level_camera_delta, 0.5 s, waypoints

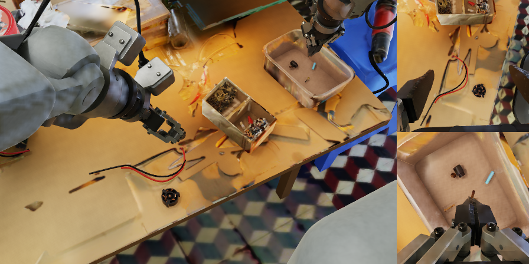R 266 757 712, -2 98 21, 99 0 12, 4. L -56 619 420, 32 88 34, 73 0 -69, 79. Camera 845, 0 84 54, 100 0 0

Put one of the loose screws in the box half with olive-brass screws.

R354497406482434493496 L500500500500500500501
